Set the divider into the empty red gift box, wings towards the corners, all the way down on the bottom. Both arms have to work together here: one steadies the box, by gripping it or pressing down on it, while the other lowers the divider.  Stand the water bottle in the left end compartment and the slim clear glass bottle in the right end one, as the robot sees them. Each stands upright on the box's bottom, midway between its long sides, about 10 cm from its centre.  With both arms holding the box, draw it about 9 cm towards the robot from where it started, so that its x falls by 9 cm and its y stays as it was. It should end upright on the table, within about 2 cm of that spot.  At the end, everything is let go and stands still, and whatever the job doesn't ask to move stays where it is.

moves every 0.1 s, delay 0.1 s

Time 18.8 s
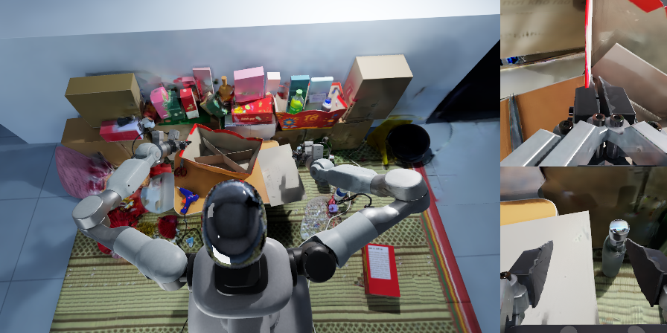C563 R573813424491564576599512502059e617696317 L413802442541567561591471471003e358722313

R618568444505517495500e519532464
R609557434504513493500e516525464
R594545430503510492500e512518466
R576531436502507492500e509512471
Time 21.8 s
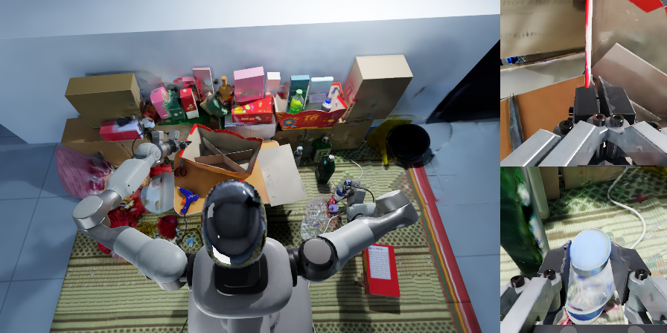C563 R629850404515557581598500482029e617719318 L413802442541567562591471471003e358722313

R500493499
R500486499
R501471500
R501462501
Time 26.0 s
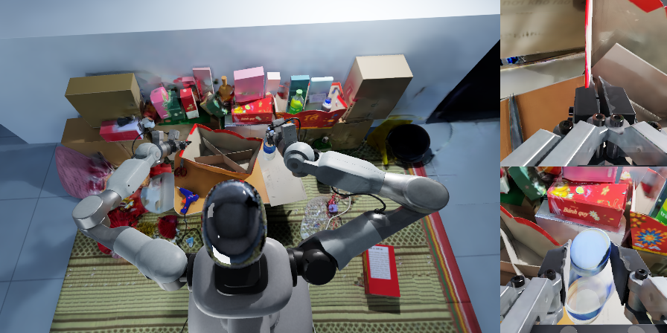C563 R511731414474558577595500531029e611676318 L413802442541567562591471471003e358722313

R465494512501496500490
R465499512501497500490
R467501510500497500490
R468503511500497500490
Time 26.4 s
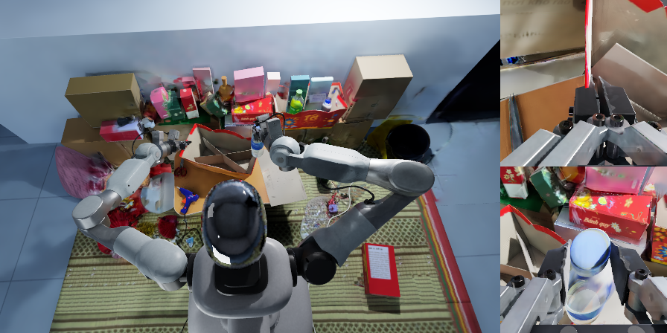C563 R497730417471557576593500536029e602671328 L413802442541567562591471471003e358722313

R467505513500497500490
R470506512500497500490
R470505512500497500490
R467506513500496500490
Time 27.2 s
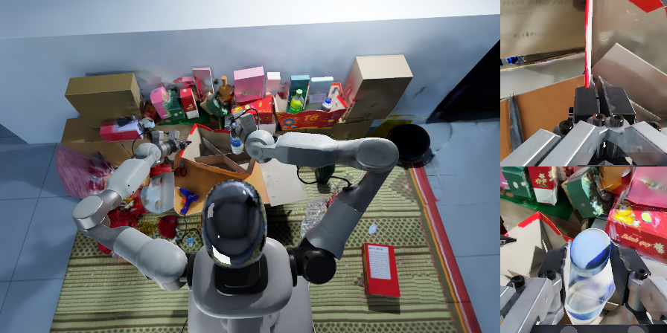C563 R470736425463557573589500545029e581668344 L413802442541567562591471471003e358722313

R470505513500497500490
R466505513500496500490
R469505512
R470505512501498500490
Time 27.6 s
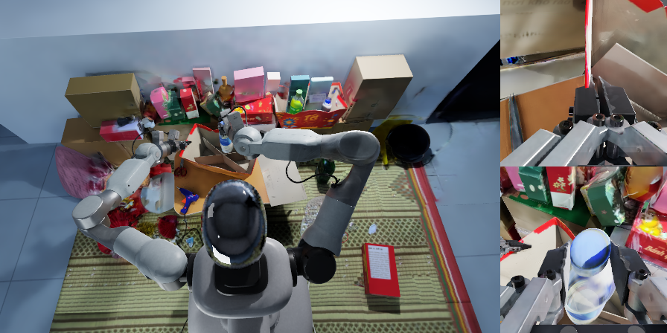C563 R458738429460558571587500549029e571669350 L413802442541567562591471471003e358722313

R467505513501497500490
R469505512500497501490
R470505512500497501490
R468506513500497500490
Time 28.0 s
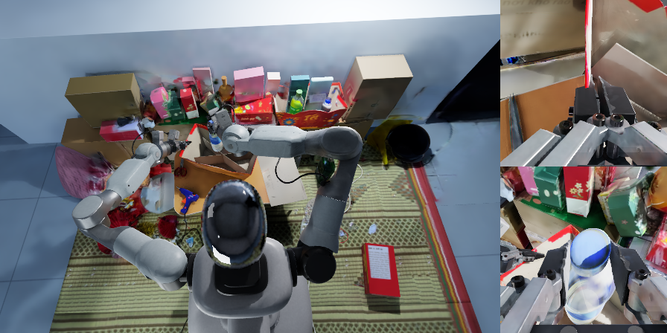C563 R447741433457557570585500552029e562671354 L413802442541567562591471471003e358722313

R469506511500497500490
R471511511500497500490
R473517512500497500490e479522513
R477519510e483524513
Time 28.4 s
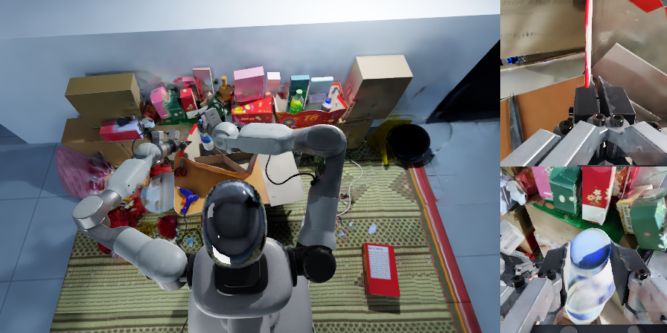C563 R435745436454557568583499556029e553675358 L413802442541567562591471471003e358722313

R485525506
R489530504501499501490
R493530502
R497532501
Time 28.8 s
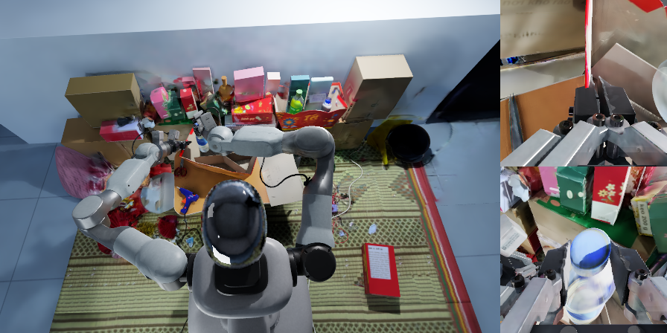C563 R431757438453557567582500557029e548684362 L413802442541567562591471471003e358722313

R498532501e498529507
R500533500e501531507
R500530499
R501523502
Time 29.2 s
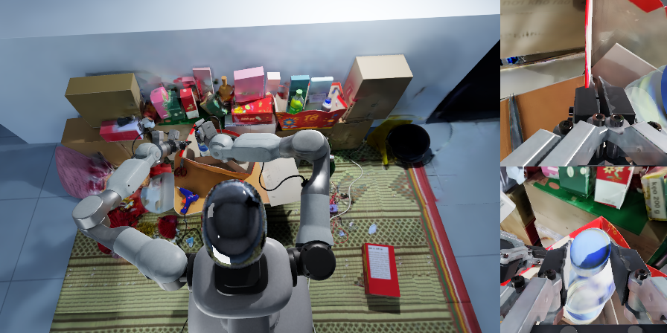C563 R430768438453557567582500557029e547693364 L413802442541567562591471471003e358722313

R500522501
R499517500e500519502
R499512500e502519502
R500511501
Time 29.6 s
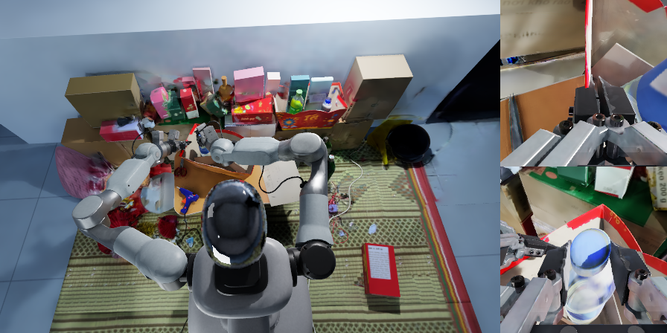C563 R430775438453557567582500558029e547699365 L413802442541567562591471471003e358722313

R501510502
R500506502
R499506500e502514500
R499506500e503516500
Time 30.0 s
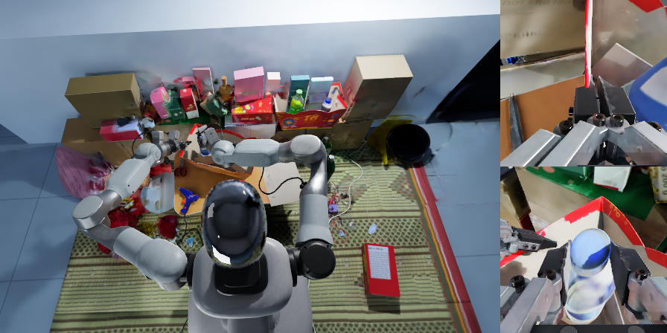C563 R430778438453557568582499558029e547703365 L413802442541567562591471471003e358722313

R500508500
R501507502
R501506501
R501505500
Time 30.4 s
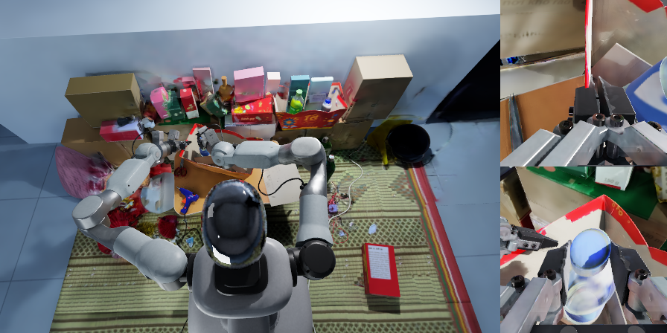C563 R430780438453556568582500557029e548707365 L413802442541567561591471471003e358722313

R501505499e501508500
R501506499e501508500
R502506499
R503505500
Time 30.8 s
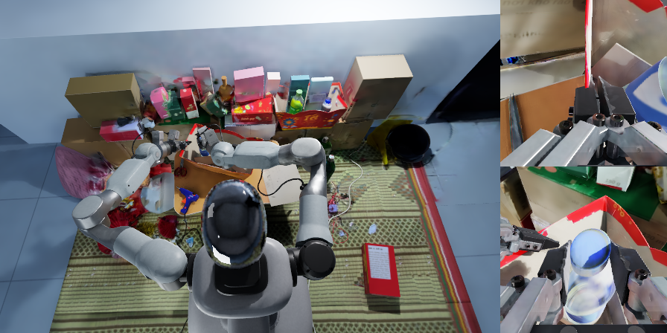C563 R429780438452556568582500557029e548708365 L413802442541567561591471471003e358722313

R503505499
R502505499
R502505499
R502505499
R502505499
R502505499
R502505499
R502505499
R502505499499500499532
R502505499499500499532
R502505499499500499529
R499496501500500501512
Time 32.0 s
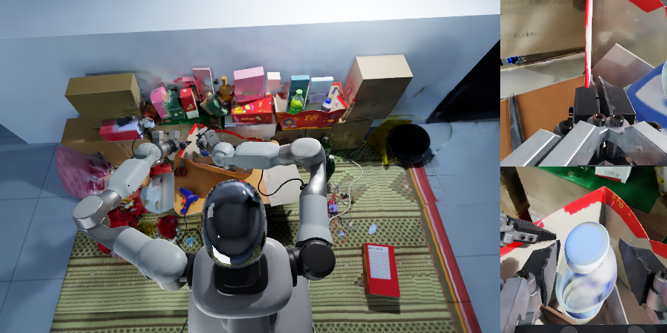C563 R430783438453558567582500557058e548708365 L413802442541567561591471471003e358722313

R498494502
R499496501
R499498500
hold
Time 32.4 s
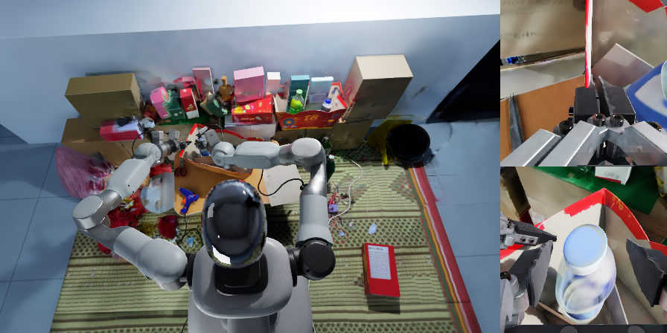C563 R430782438453558567582500557060e549708365 L413802442541567561591471471003e358722313

R504493494
R508488487
R518478478
R524472472
R535468481
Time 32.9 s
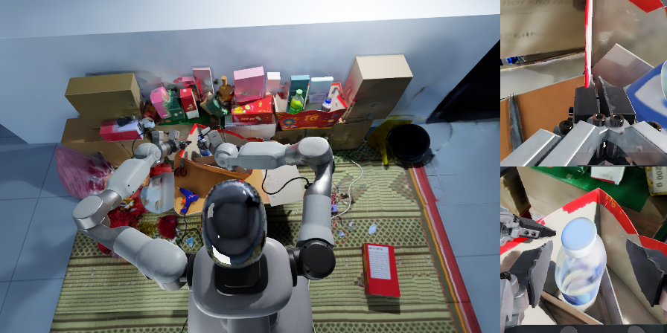C563 R438774432454557568583500556060e558704363 L413802442541567561591471471003e358722313

R541469489e545484485
R547469497e546484481
R545470498
R546470499
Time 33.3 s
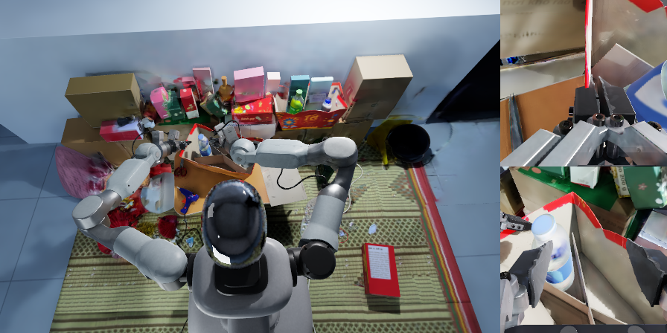C563 R456762431453557567582500557060e575697357 L413802442541567562591471471003e358722313

R547470500
R547469500501501500500
R546469500
R543471499
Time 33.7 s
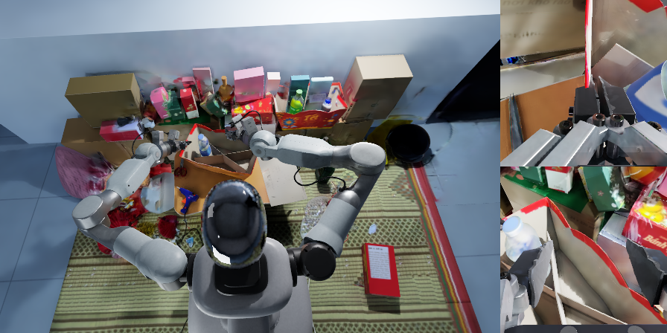C563 R475750432454557568582500557060e591691347 L413802442541567562591471471003e358722313

R542472501
R531479500
R522485501e512487483
R509494499e504489492
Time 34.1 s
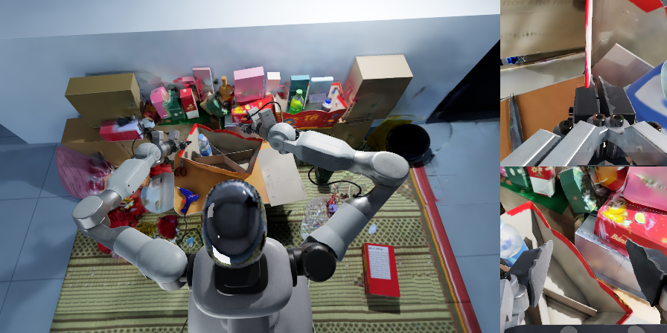C563 R488741433453557568582500557060e601688338 L413802442541567562591471471003e358722313

R504499500
R500503498
R500502498
R500502498
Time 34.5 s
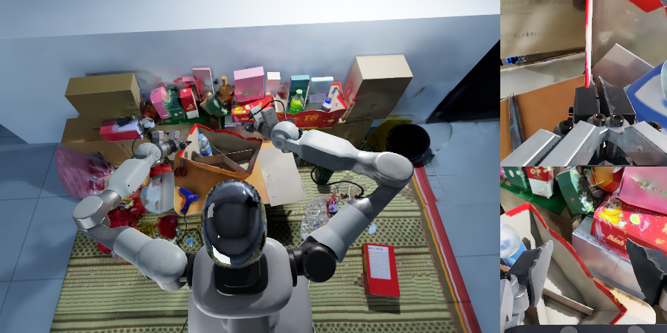C563 R489741433454557568582500557060e602686336 L413802442541567562591471471003e358722313

R500501499
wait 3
R503505504499501501500e500501500
R514521514498503503500e501504500
R531544528496506505500e503509500
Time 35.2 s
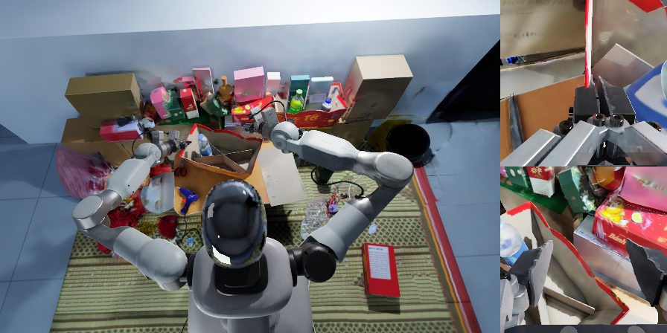C563 R491745436452556568583504555060e602688336 L413802442541567562591471471003e358722313

R553567537495509506500e505513499
R572583539497510506500e506516498
R589595533499510503500e507518497
R601601520500507500500e507520497
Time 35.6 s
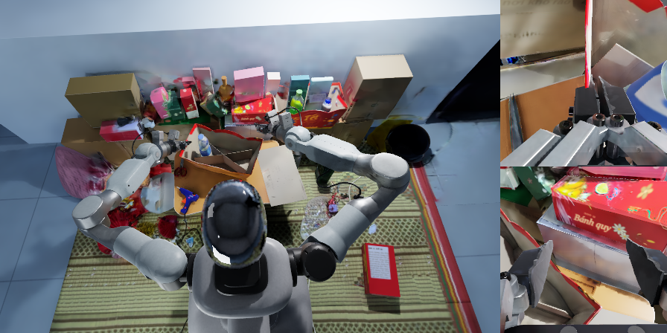C563 R517777450455553571588512546060e604693336 L413802442541567561591471471003e358722313

R606599503501504497500e507519496
R607592488501501493500e507518495
R596581474501497491500e506516495
R581565468500495491500e505514496
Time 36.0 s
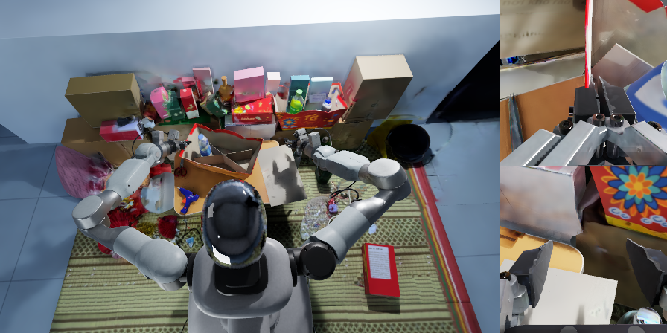C563 R554810445457554572587505549060e607699334 L413802442541567561591471471003e358722313

R562549468499494492500e504510497
R538528479500496495500e502506498
R517511492e501503500
R504503498
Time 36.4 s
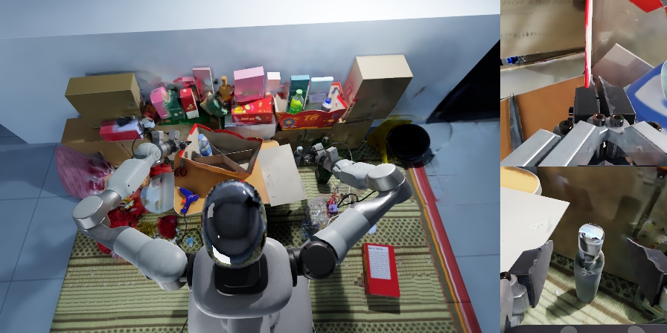C563 R567820438457557570585500553060e608702333 L413802442541567561591471471003e358722313

R501501501
hold
hold
hold
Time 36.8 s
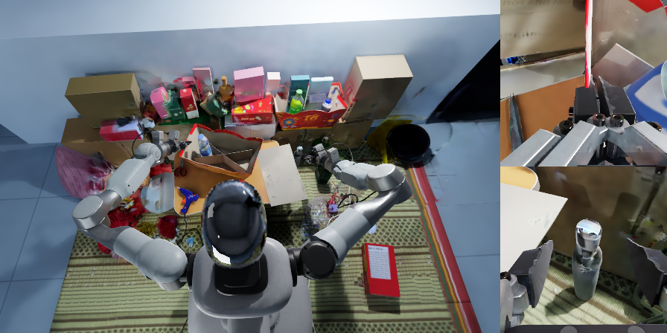C563 R568820438457557570585500553060e607703334 L413802442541567561591471471003e358722313

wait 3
R497508505
R494516510
R491523515
R492526518
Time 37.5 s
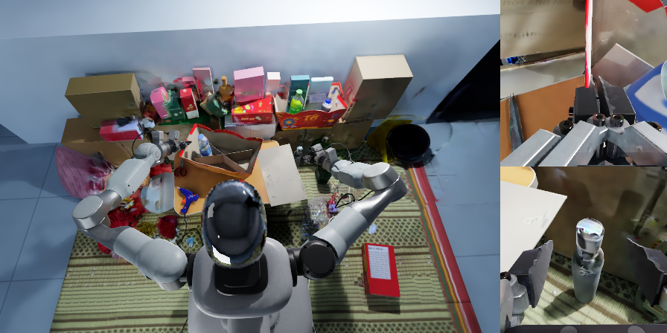C563 R565825442456557570585500553060e604707338 L413802442541567561591471471003e358722313

R492525519
R493523519
R493517518
R494514516
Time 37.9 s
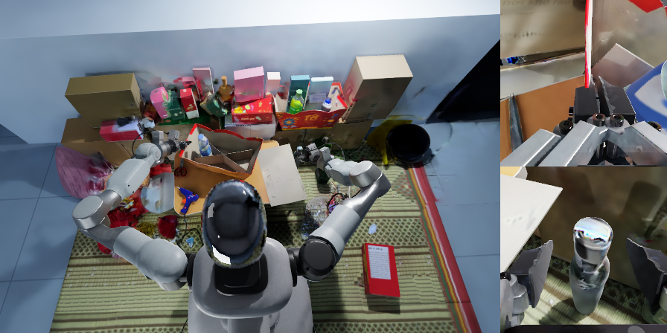C563 R561835449456557570585500553060e597716344 L413802442541567561591471471003e358722313

R498507509500501500460
R500503503500500500460e494501505
R502500501500500500460e497498503
R501500500500500499468
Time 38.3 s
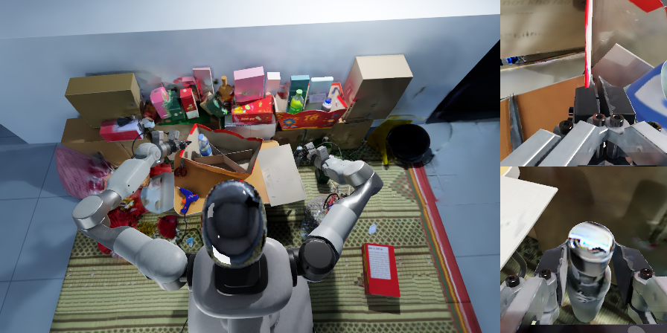C563 R560836451456557570585500553032e594718346 L413802442541567561591471471003e358722313

R501500500499500499469
R501500500499500500469
R501500500500500500469
R501492501
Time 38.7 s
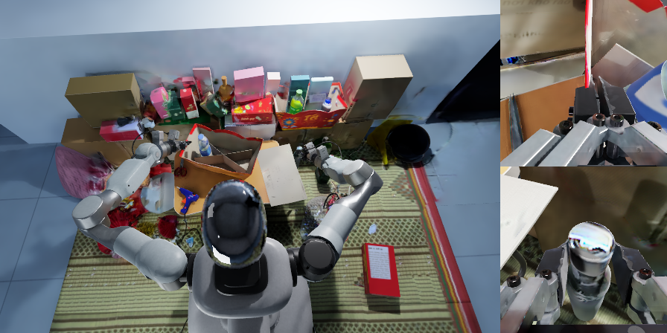C563 R560836451457558569585500553032e595716346 L413802442541567561591471471003e358722313

R501485500
R501469502
R501456506
R499450508
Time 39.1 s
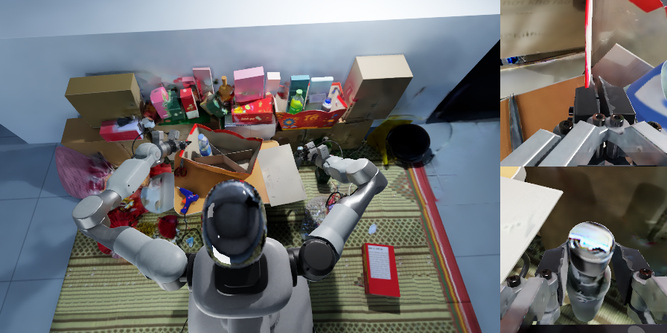C563 R561827450457559569585500553032e597709344 L413802442541567561591471471003e358722313

R498453505
R498464503
R499473504
R499484504
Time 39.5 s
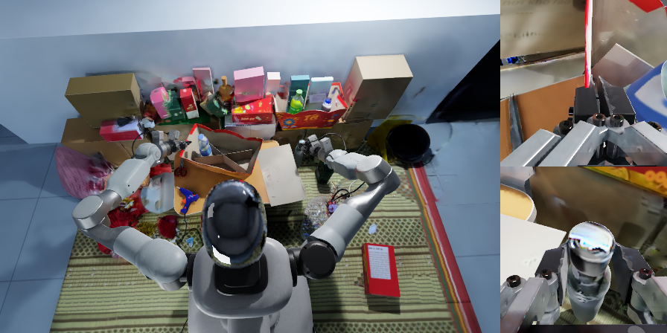C563 R560816450457558569585500553032e600702341 L413802442541567562591471471003e358722313

R500490504
R500493504
R501493504
R500494504
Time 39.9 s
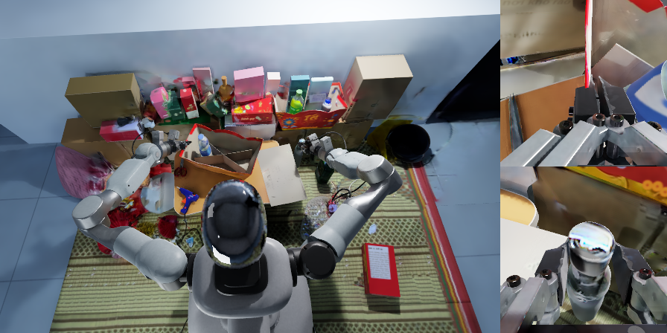C563 R560815450457558569585500553032e601701341 L413802442541567561591471471003e358722313

R500496503
R499497502
R499498502
R500498501
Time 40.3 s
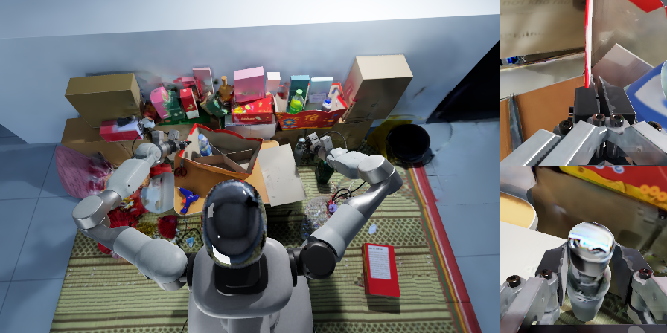C563 R560814451457558569585500553032e601700340 L413802442541567561591471471003e358722313

hold
hold
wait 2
R501490500
R501479500
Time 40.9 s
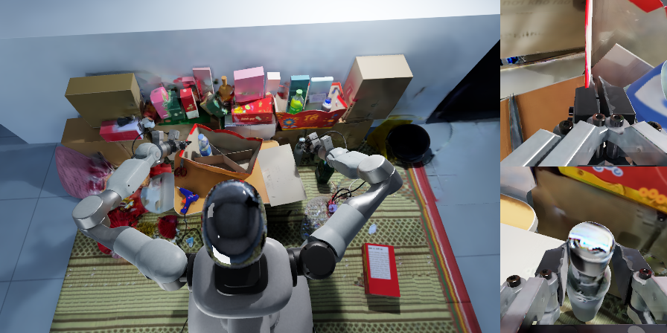C563 R561811451457557570585500553032e602697338 L413802442541567561591471471003e358722313

R502461501
R502450500
R503442501
R502440500
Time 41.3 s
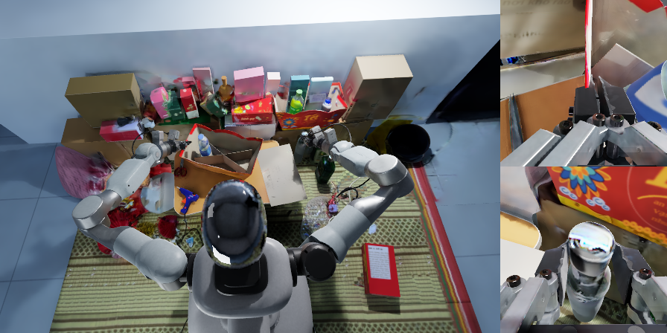C563 R562794451457558570585500553032e605689333 L413802442541567561591471471003e358722313

R502441499
R503440500
R499440498
R496440496
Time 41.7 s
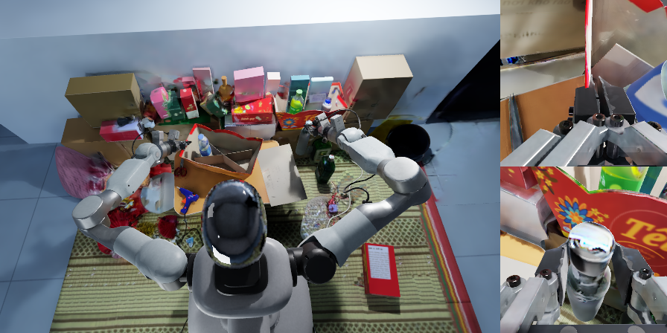C563 R563771451457558570585500552032e609679323 L413802442541567561591471471003e358722313

R484445489
R475449483
R464457476
R459463472
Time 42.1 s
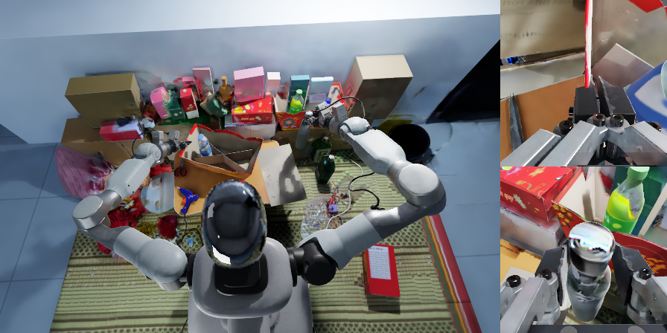C563 R554748444458557570585500552032e612671311 L413802442541567561591471471003e358722313

R456467470500500500490
R456468469
R454466469
R454465470
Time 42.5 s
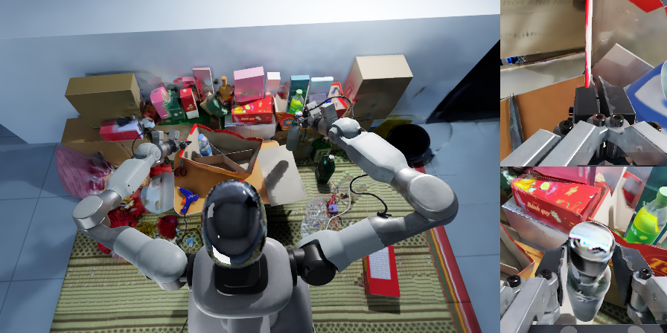C563 R538735433458557570586501551032e612665304 L413802442541567561591471471003e358722313

R455465471
R456466471500499499490
R455467472
R454469474
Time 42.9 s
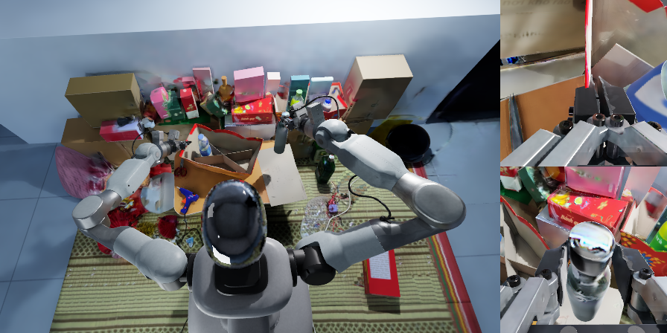C563 R524723423458558570586502550032e610660300 L413802442541567561591471471003e358722313

R457479482
R461488490501500499490
R466493495e476476512
R465500500e473478517
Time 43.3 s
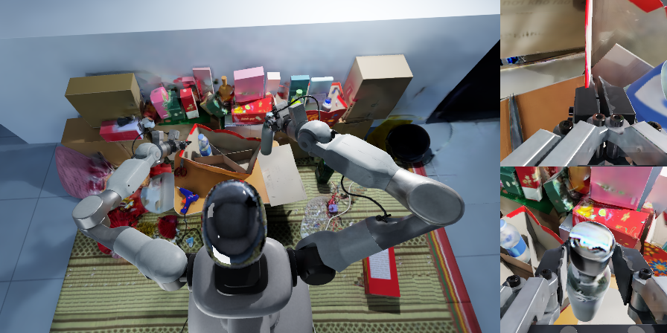C563 R506716417458557571587502550032e601650303 L413802442541567561591471471003e358722313

R465504505
R469506508
R471507511
R470509514
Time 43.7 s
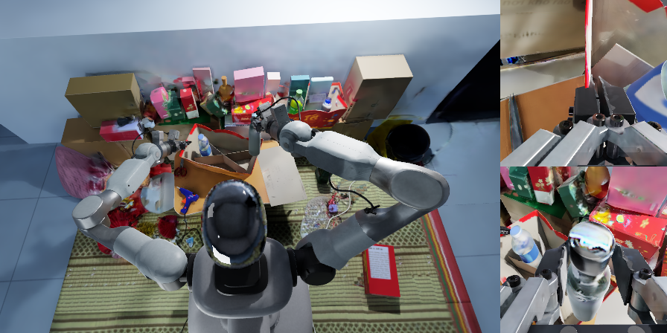C563 R495718418458557571586501550032e592645310 L413802442541567561591471471003e358722313

R473510512
R475515511
R476521512
R479521510
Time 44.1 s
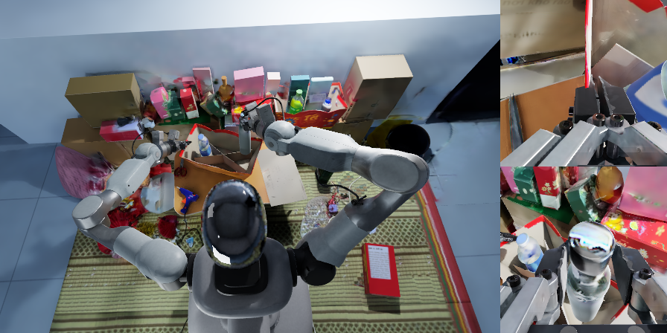C563 R483723422458557571586501550032e583643319 L413802442541567561591471471003e358722313

R486526506
R492531506e492513525
R496531504e495514522
R498534500
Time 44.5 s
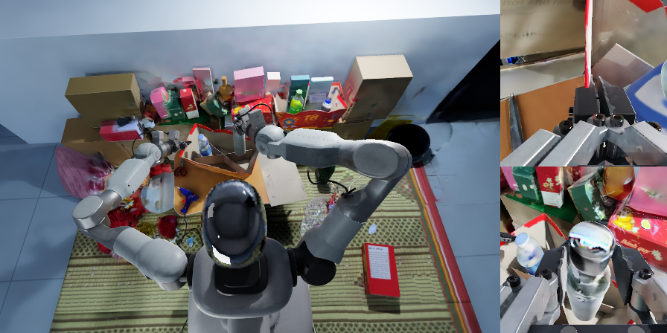C563 R479734424458557571587501550032e577646328 L413802442541567561591471471003e358722313

R498535499
R501534499
R502536498
R501537500
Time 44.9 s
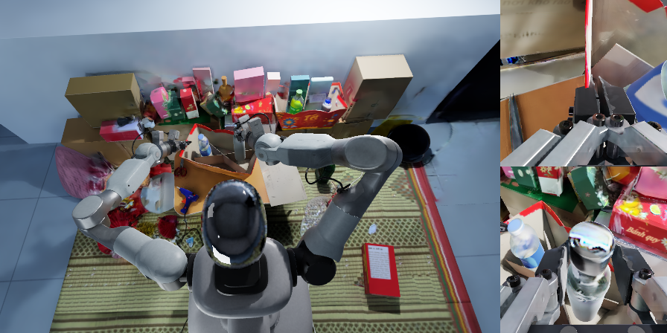C563 R478745424458556571586501550032e575651334 L413802442541567561591471471003e358722313

R502535499
R502533498
R501527499
R501525499
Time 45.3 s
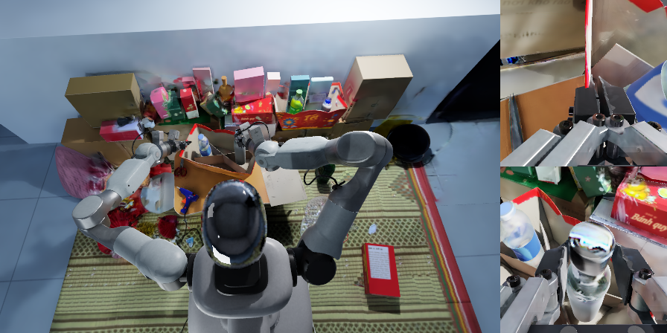C563 R478757424458557571586501550032e573655340 L413802442541567561591471471003e358722313

R501518500
R501514501
R501512502
R502513501
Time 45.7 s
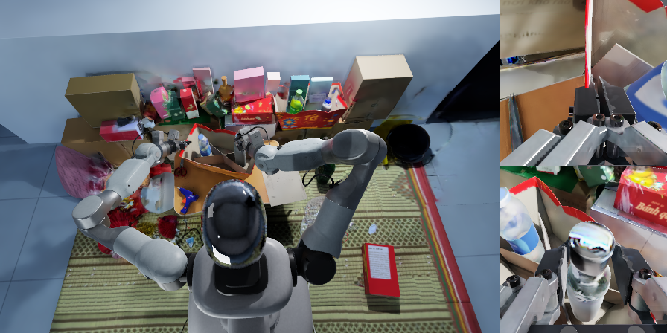C563 R478762424458557571586501550032e571658343 L413802442541567561591471471003e358722313

R502510501
R501509501
R501508502
R501510501
